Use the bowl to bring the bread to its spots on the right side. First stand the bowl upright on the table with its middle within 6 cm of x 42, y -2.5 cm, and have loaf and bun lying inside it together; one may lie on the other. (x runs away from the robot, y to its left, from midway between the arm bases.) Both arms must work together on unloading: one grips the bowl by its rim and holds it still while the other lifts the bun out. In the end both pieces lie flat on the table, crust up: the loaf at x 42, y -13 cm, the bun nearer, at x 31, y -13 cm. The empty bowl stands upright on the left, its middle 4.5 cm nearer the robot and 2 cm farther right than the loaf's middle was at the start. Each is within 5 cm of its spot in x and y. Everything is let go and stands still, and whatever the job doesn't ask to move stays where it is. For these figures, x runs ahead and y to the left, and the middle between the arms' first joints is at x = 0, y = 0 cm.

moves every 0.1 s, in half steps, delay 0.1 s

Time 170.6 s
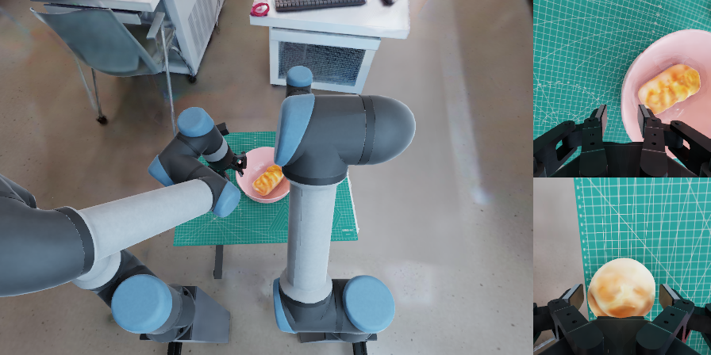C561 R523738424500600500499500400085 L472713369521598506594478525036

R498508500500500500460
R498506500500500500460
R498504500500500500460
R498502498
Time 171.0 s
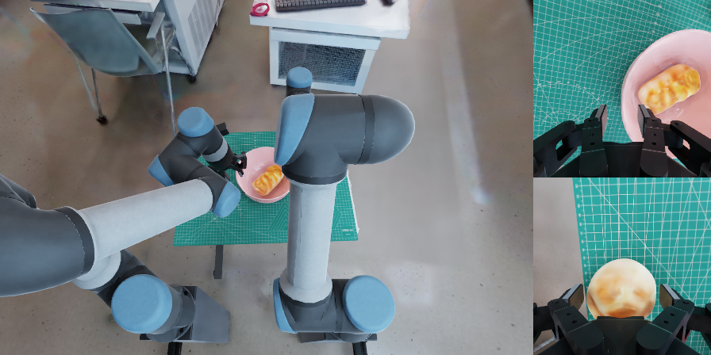C561 R523738424500600500499500400079 L472713369521598506594478525036

R498500498500500500460
R498500498500500500460
R500500498500500500460
R500500500500500500460
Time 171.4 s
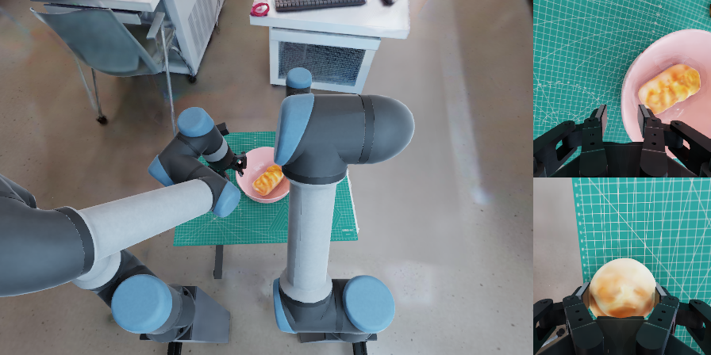C561 R522739424500600500499500400065 L472713369521598506594478525036

R500472500
R500444500
R500398498500506500490
R498360496500514500490
R491338476500528498490
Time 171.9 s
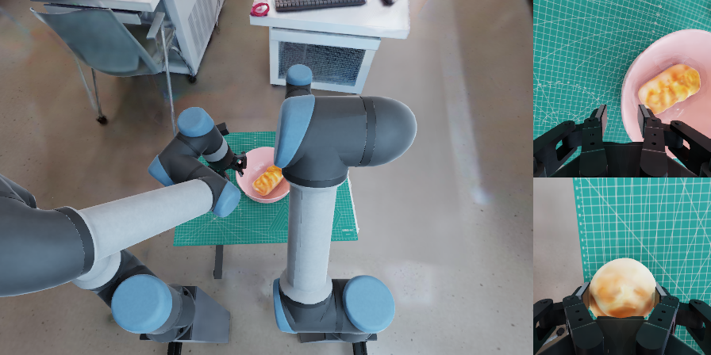C561 R522734423500600499499499400065 L472713369521598506594478525036

R486330455502542498490
R474352417502552498490
R466378386502558500490
R458416358502560500490
